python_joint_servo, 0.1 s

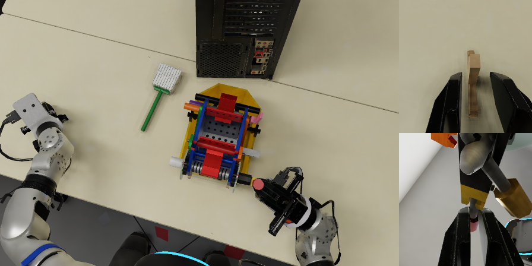R joints -26 -49 39 11 -96 54 -69, 252 -82 236, 12 79 60, -91 33 -26, 7. L joints -29 59 -30 32 -91 1 39, 324 442 30, 54 68 -50, 79 -61 2, 27. Camera 81 -28 942, 31 10 -95, 30 -96 0
right.servo_j([-0.459, -0.849, 0.687, 0.195, -1.681, 0.941, -1.204])
right.gripper.move(0.007)
left.servo_j([-0.505, 1.023, -0.528, 0.550, -1.593, 0.018, 0.682])
left.gripper.move(0.027)

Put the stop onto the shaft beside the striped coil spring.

right.gripper.move(0.000)
left.servo_j([-0.538, 0.997, -0.542, 0.640, -1.575, 0.025, 0.635])
left.gripper.move(0.026)
